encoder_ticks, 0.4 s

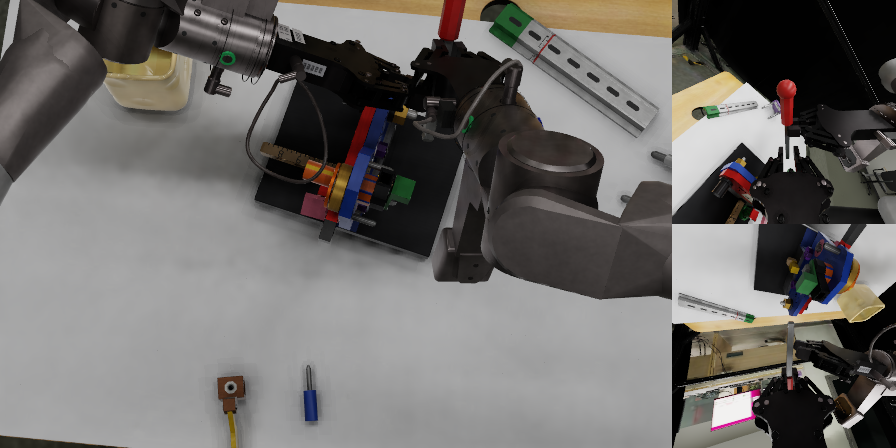R joints 82 42 -104 -113 -58 -2 57, 484 -69 240, 67 20 -72, -10 98 18, 10. L joints -49 26 62 -63 -63 41 -53, 455 -45 208, -10 -94 -34, -67 -19 72, 18. Camera 149 -7 1087, 20 2 -98, 10 -99 0
2982,2531,861,763,1391,2026,2692,10,1490,2342,2754,1331,1332,2514,1443,18

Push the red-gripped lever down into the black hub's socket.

2982,2531,861,763,1391,2026,2692,0,1525,2414,2731,1261,1308,2507,1462,19
